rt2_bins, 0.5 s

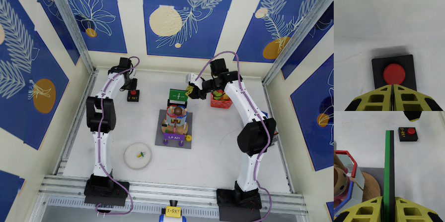R 432 -37 227, 10 78 -62, 99 -4 10, 10. L 551 278 87, 42 -3 -91, -6 -100 0, 0. Camera -119 40 946, 52 2 -85, 7 -100 2

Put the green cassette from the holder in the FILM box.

0 120 88 158 139 130 62 255 128 128 128 128 128 128 255
